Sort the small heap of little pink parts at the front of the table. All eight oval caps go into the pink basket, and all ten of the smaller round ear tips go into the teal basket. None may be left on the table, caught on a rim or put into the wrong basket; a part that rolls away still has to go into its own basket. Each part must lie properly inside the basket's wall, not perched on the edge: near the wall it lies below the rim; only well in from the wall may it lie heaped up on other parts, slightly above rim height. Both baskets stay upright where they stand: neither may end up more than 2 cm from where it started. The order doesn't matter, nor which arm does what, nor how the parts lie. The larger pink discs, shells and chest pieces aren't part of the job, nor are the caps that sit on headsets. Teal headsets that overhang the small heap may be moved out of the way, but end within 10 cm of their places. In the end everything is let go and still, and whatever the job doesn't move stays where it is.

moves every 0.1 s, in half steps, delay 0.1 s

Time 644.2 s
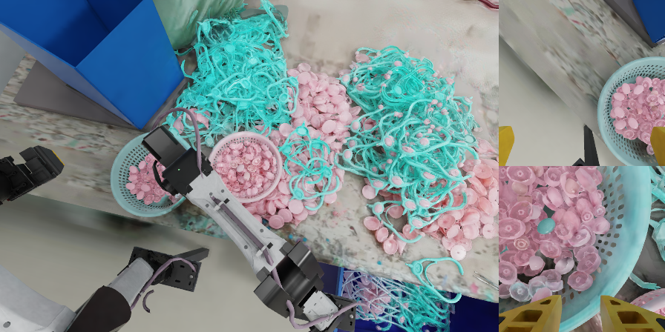C574 R454656290473592528568498573025 L389611273474588540583499556094

R588468480499522506500
R591470479500522504500
R589472478500520504500
R588474477498520504500
R587476479498520504500
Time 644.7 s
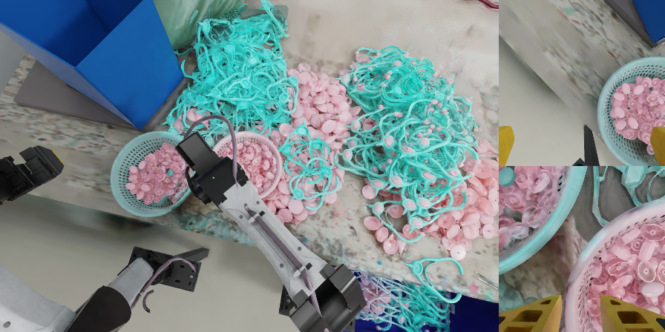C574 R472656285478593528576499565025 L389611273474588540583499556094

R587476479498520504500
R588478477498520504500
R586480476498520504500
R587482474498520504500
R585484473498520504500
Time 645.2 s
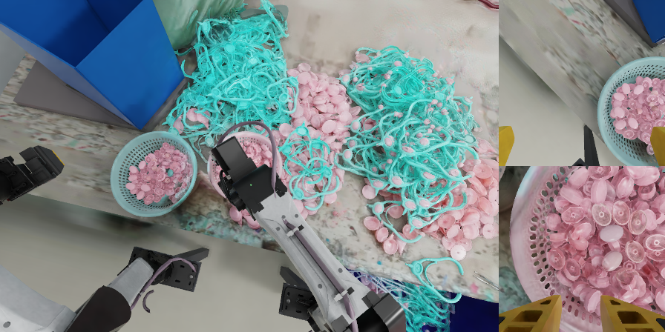C574 R491655281483595528583499556025 L389611273474588540583499556094

R586486472498518504500
R585488469496518503500
R585490469496516503500
R583490468496514503500
R583490468495514502500
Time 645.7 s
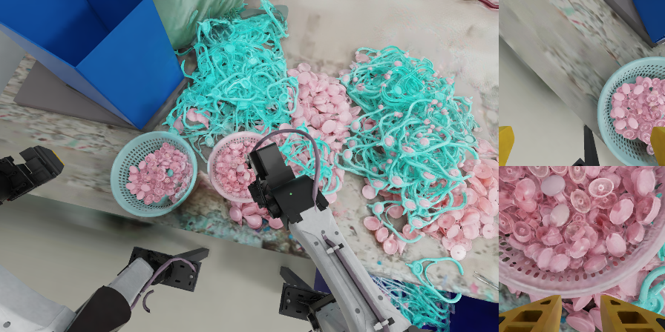C574 R509655277488595528590499543025 L389611273474588540583499556094

R582492467495512502500
R579492468496512503500
R577494467496510503500
R577494467496510503500
R577496467496510503500
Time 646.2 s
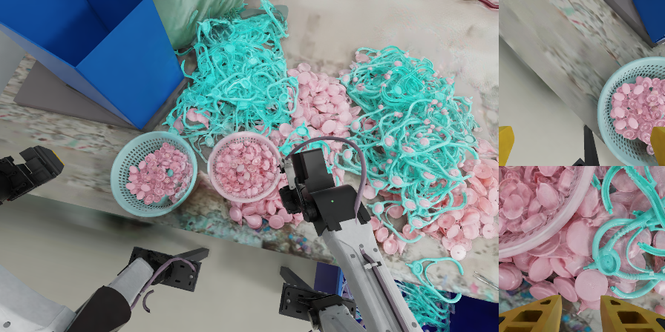C574 R530655272494597525595498531025 L389611273474588540583499556094

R577496467496510503500
R575496466496510503500
R574500468496508503500
R573504467496508503500
R570508467496508503500
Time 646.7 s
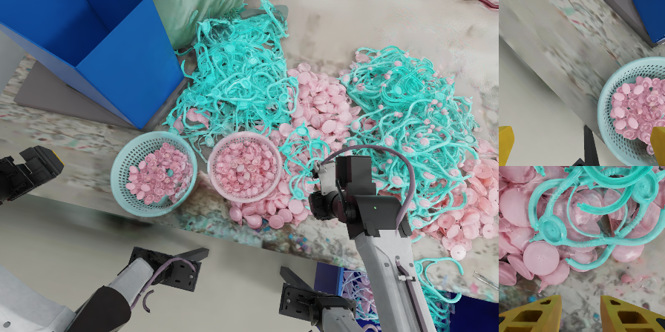C574 R549656268498598522598498519025 L389611273474588540583499556094

R565522469496508503500
R559534471496508503500
R555542475496508503500
R537556482496510503500
R521566486496508503500
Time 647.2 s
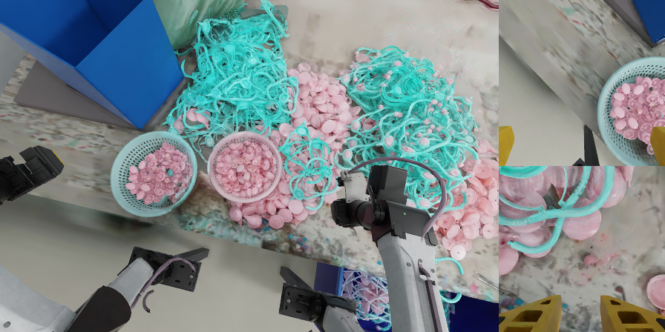C574 R562662263501598520599497510025 L389611273474588540583499556094

R509570484494508503500
R507560483494508503500
R504536489494508503500
R501530489496506503500
R499528493
